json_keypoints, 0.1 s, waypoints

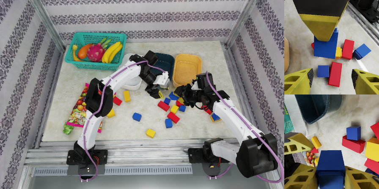R 267 -153 145, 40 61 -68, -40 -55 -73, 31. L 289 -91 140, -37 -68 -64, -88 47 2, 51. Camera -164 10 939, 49 1 -87, -1 -100 -2
{"right": {"points": [218.4, -226.6, 227.0, 276.9, -139.4, 163.6, 256.4, -167.4, 126.6]}, "left": {"points": [334.3, -9.6, 216.0, 257.9, -73.8, 140.4, 320.8, -107.6, 139.2]}}

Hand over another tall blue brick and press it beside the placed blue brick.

{"right": {"points": [193.6, -285.8, 243.8, 251.2, -241.8, 147.7, 238.5, -252.9, 137.0]}, "left": {"points": [286.1, -26.4, 232.2, 236.1, -100.5, 144.5, 305.5, -117.7, 148.8]}}
